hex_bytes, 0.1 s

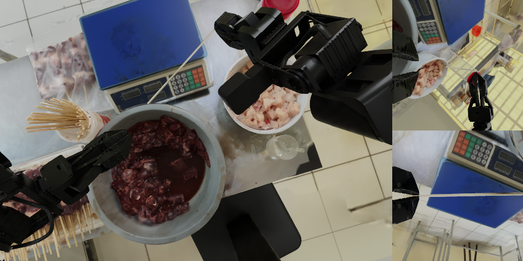R 43 448 253, -46 70 55, -53 -71 46, 3. L -159 462 20, 72 34 61, 67 -57 -47, 19. Camera 735, -2 100 7, 100 2 0

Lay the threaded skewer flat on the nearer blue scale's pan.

800800800800800800FFF8B07F78AA74B7CB74CCE6
